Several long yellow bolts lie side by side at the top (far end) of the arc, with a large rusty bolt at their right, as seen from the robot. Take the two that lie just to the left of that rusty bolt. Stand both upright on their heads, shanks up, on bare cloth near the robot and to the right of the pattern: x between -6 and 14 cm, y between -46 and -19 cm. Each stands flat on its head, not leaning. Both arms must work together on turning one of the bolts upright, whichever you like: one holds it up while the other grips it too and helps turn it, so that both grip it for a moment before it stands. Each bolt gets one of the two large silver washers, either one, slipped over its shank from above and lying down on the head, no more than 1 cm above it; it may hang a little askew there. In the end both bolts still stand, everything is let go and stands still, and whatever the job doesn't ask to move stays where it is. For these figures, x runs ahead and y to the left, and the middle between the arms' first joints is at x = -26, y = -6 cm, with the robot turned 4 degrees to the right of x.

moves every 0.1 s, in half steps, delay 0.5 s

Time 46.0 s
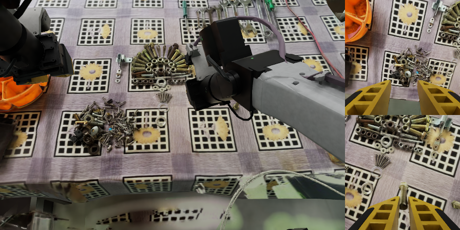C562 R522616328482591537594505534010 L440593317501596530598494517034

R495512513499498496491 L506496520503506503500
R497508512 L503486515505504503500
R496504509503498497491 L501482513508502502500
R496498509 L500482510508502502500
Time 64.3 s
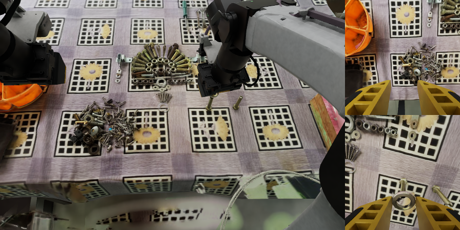C562 R529619331494599514597502526029 L439593319500595532600499503034

R501508496
R501508496
R501506496
R501506494
R501506494
R501506494
R501506494
R501506494
R501506494
R501506494
R501506494
R501504496
R500502498
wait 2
R499508496496500499500
R498512491
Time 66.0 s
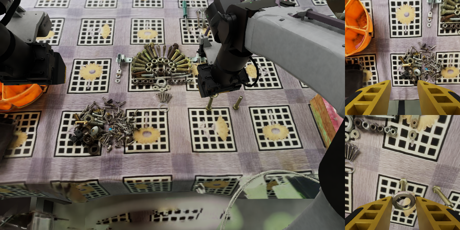C562 R529620331494599514597502526029 L439593319500595532600499503034

R496516489494498499500
R496516491494498499500
R497518495
R499518496494500499500
R499518496494500499500
R499516496494500499500
R499514496
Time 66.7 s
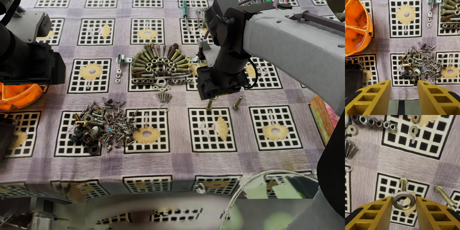C562 R529622330495599511596502526029 L439593319500595532600499503034

R498514498494500499500
R499516496494500499500
R498516498
R498512500496500499500
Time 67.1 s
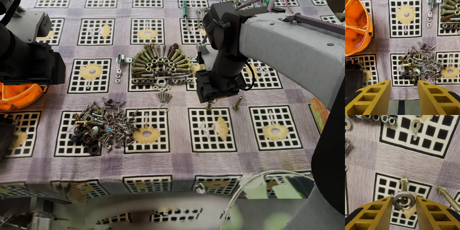C562 R529625330496600508596502526029 L439593319500595532600499503034

R498514502
R497516503
R497514505498500500500
R497514503
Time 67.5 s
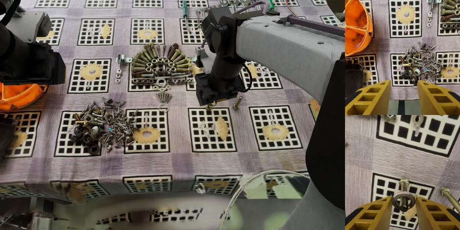C562 R529627329496600505596502526029 L439593319500595532600499503034

R497514503
R497514505498500500500
R498516502
R497516503
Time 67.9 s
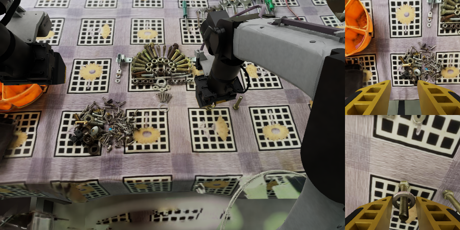C562 R529630329497600504596502526029 L439593319500595532600499503034

R497512503498500500500
R498514502
R497514503
R498514502496500499500
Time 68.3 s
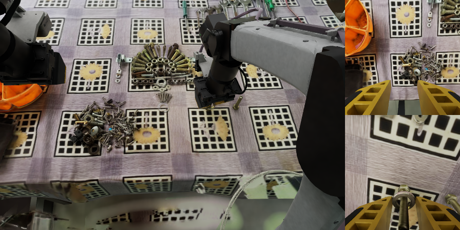C562 R529633329497600502596502526029 L439593319500595532600499503034

R498516498
R498516498494500499500
R500500500500500500500
hold
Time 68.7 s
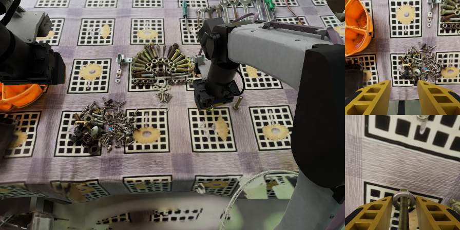C562 R529635330498600501596502526029 L439593319500595532600499503034

hold
hold
R500500500500500500514
R500500500500500500510
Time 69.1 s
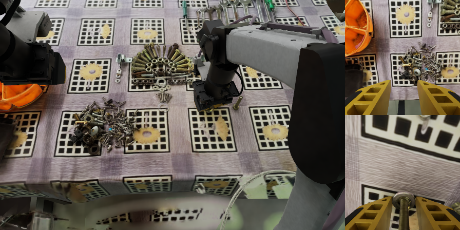C562 R529636330498600500596502526029 L439593319500595532600499503034

hold
hold
hold
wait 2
R499470506510500502500
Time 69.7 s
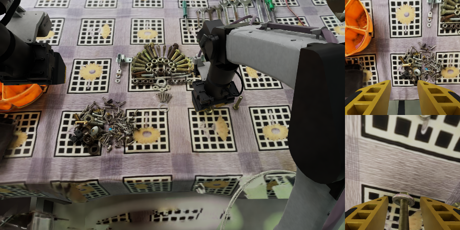C562 R529636330498600500596502526039 L439593319500595532600499503034

R497440514518500504500
R496408518527500508500
R493382521535500510500
R496374518537500510500
R497380512535500510500
R478414526521502507483
R458444542507504506483
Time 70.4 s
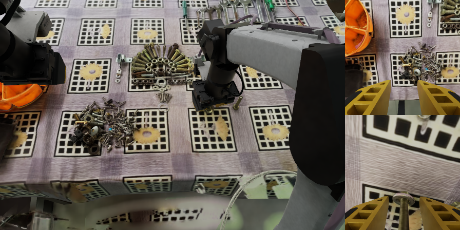C562 R529633330497600504596502526039 L439593319500595532600499503034

R418470572497508505492
R394492591490514508500
R379514583488518508500
R375524572488522508500
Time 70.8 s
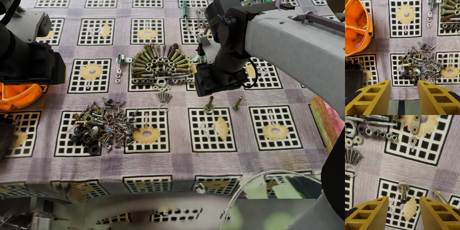C562 R528617333493598520596502527030 L439593319500595532600499503034

R391524549492522506500
R404526536494522507500
R442522522497518503500
R469522520502512502500
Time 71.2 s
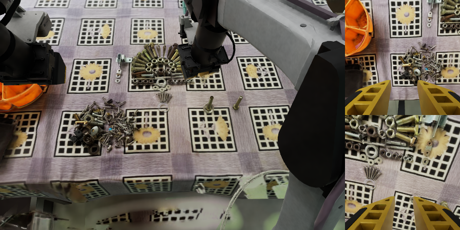C562 R513617345493599513597504525022 L439593319500595532600499503034

R489522514500508498500
R493524515503506497500
R495520515503504497500
R495514511503504497500
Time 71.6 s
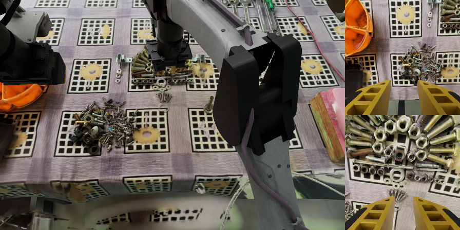C562 R497625351494600506598505519022 L439593319500595532600499503034

R495502511505504497500
R495492511506504499500
R497486514506504499500
R497486512506504499500
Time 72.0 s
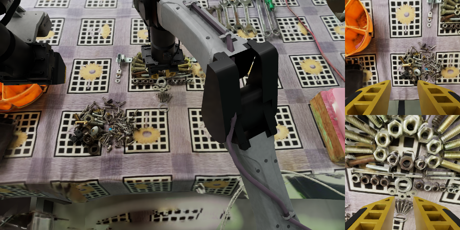C562 R496630351495600504598504517022 L439593319500595532600499503034

R497486512506504499500
R498490508506504499500
R498490508506504499500
R501490506
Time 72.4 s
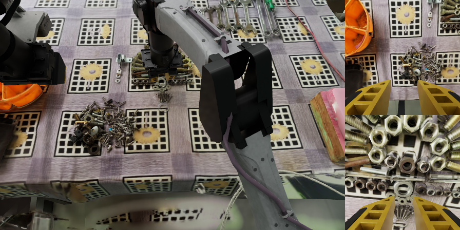C562 R495632351496600503599503517022 L439593319500595532600499503034

R502490502
R502490502
R502490502
R502490502
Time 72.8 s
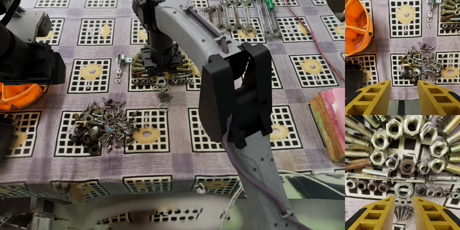C562 R495632352496600505599503517022 L439593319500595532600499503034

R502490502
R502490502
R501488504
R500488502
R499488504
R500488502
R499488504
R500488502
R499488504
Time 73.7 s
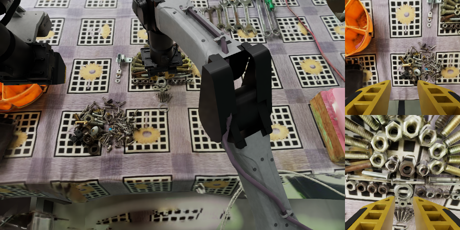C562 R495632352496600505599503516022 L439593319500595532600499503034

R500488502
R499488504
R500488502
R499488504
R498502502500500500500
R493514503
R494520501498500500500
R497528497
R499528496495500497500
R499524494495500497500
R499516496
R498504500
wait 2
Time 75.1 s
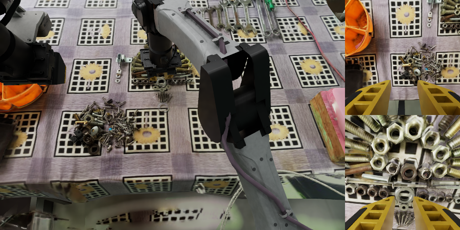C562 R495635352496600505599503516022 L439593319500595532600499503034

R498502500500500500518
R498502500500500500518
R498502500500500500508
hold
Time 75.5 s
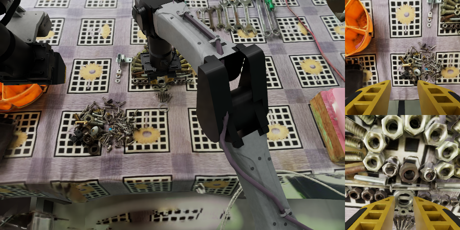C562 R495636352497600503599502516022 L439593319500595532600499503034

hold
hold
R500506498498500500493
R503510497496500499493
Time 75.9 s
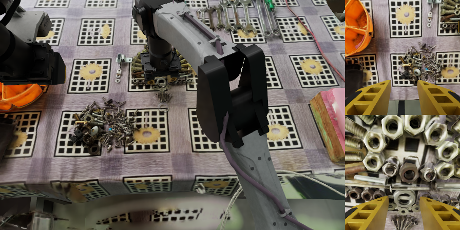C562 R495636352497600503599502516039 L439593319500595532600499503034

R503514497
R503518495495500497500
R503520495495500497500
R503524495495500497500
R500500500500500500500
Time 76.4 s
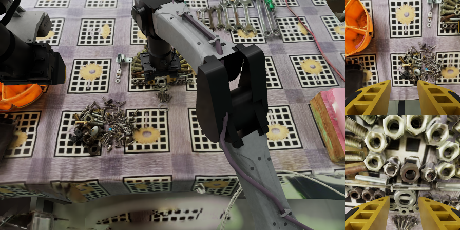C562 R495637352497600503599502516033 L439593319500595532600499503034

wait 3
R500502500500500500490
R500502500500500500490
R500502498500500500495
hold
R502502498
hold
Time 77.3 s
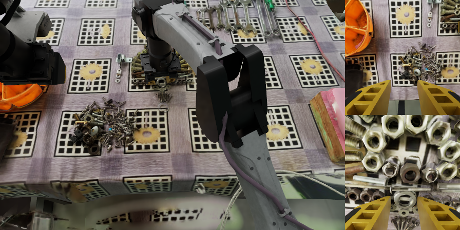C562 R495637352498600503599501516029 L439593319500595532600499503034

R499462504505500505500
R496424509514500509500
R495390513522500513500
R495358515527500516500
R495328515532500520500
R496322509534500520500
R527362506526502514500
R557406501517504508500
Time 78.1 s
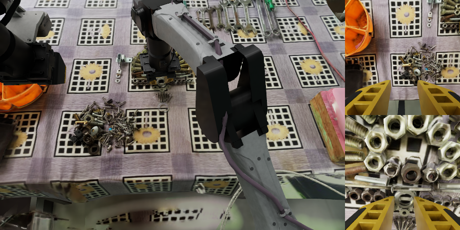C562 R495635352497600505599502517024 L439593319500595532600499503034

R601446490507506504500
R641468484502508500500
R656468471502508498500
R650462460504506501500
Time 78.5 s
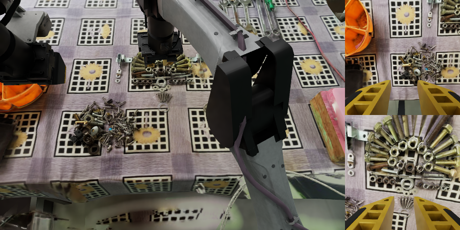C562 R493614354489598519598507517024 L439593319500595532600499503034

R636468442506504501500
R628478432506502501500
R621492418504502501500
R614500411502502500500
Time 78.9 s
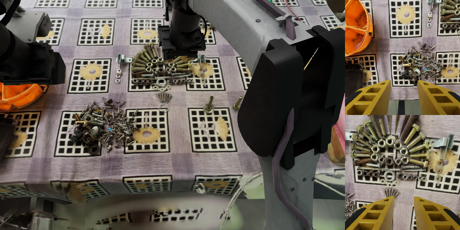C562 R513613351493598519599506510024 L439593319500595532600499503034

R593502414
R572502424503500503500
R537500463504496501500
R512502494502494500500
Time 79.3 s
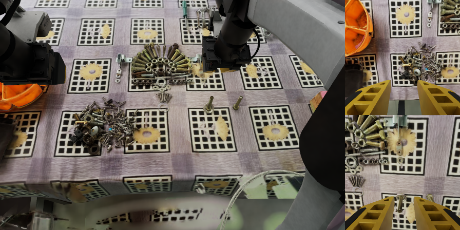C562 R536613340495598519600504504024 L439593319500595532600499503034

R496504516502492498500
R494514519498492498500
R496514520498494498500
R495504521500494498500
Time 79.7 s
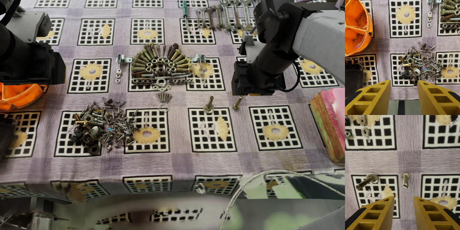C562 R550617327497599516600503501024 L439593319500595532600499503034

R497488522507496497500
R501480523509496498500
R501478521509498498500
R501478521509498498500
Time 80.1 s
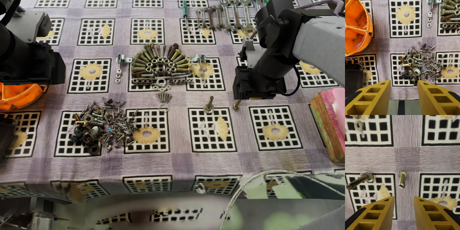C562 R550621327497599513600503503024 L439593319500595532600499503034

R502480519509498498500
R502480519508498500500
R502480519508498500500
R502480517506498499500
